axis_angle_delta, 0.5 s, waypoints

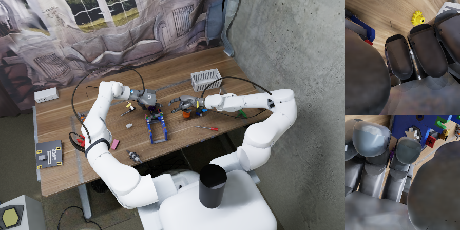R 520 -95 133, -18 86 -47, -83 12 54, 95, tips -64 -112 231, -66 -225 230, -8 -128 156, 13 -124 144, 20 -139 139. L 594 11 138, 43 -12 -89, -10 -99 9, 70, tips -64 133 228, -63 215 226, -16 144 139, 0 148 130, 17 150 127. Camera -195 170 1238, 52 -19 -83, -34 -94 0

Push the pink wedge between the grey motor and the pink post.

right position: 0.0 0.0 0.0; rotation: -0.66 -0.33 0.67 0.1
left position: -2.2 4.1 3.7; rotation: -0.45 0.15 0.88 16.3; gripper: 4.7; thumb: 0.6 1.1 -0.1; index: 0.6 -1.4 0.1
